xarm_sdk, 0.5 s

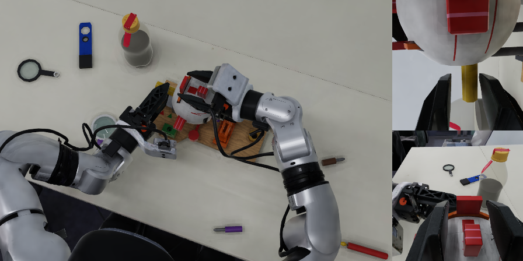R 352 46 160, 9 96 -26, 100 -9 1, 35. L 350 93 95, 95 -32 -5, -4 5 -100, 26. Camera 84 -55 941, 24 8 -97, 31 -95 0
right.set_servo_cartesian([352.0, 46.3, 159.6, 178.8, -75.0, 86.1])
right.set_gripper_position(360)
left.set_servo_cartesian([349.9, 93.4, 94.7, -93.0, 2.1, -108.9])
left.set_gripper_position(271)

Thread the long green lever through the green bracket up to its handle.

right.set_servo_cartesian([351.5, 27.0, 173.6, 177.5, -74.2, 87.1])
right.set_gripper_position(364)
left.set_servo_cartesian([327.5, 101.3, 95.2, -93.8, 1.3, -108.8])
left.set_gripper_position(279)
